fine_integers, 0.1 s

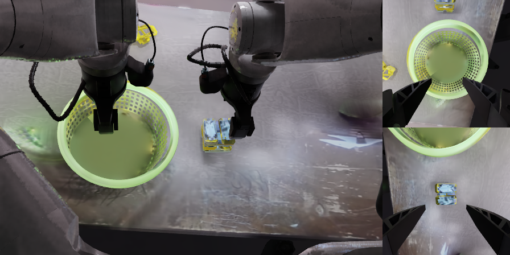R 437 -14 106, -2 1 -100, 100 2 -2, 86. L 420 233 137, 0 0 -100, -100 -5 0, 76. Camera -4 197 853, 48 -14 -87, -6 -99 13
43671,-1396,10552,-21827,-22325,106,8551,42027,23341,13689,22727,-21659,37,7560

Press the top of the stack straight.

43525,-3765,12592,-21967,-22323,-10,8590,42030,23361,13698,22715,-21655,35,7591
